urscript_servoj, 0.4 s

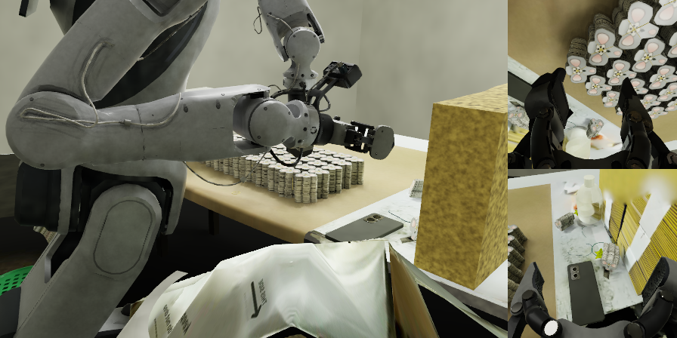R joints -126 -79 97 -136 -79 -4 15, 362 -248 218, 97 12 -23, 13 -99 2, 121. L joints -29 -91 47 -95 106 -35 25, 341 20 125, 0 0 -100, 30 95 0, 55. Camera -144 -983 439, 33 89 -31, 94 -35 0
servoj([-2.1925, -1.3806, 1.6874, -2.3768, -1.3782, -0.0704, 0.2603]) # right
rq_move(0) # right
servoj([-0.5098, -1.5873, 0.8250, -1.6601, 1.8439, -0.6046, 0.4371]) # left
rq_move(139) # left

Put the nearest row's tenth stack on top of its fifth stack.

servoj([-0.4918, -1.6420, 0.8218, -1.5844, 1.8640, -0.5910, 0.4842]) # left
rq_move(140) # left
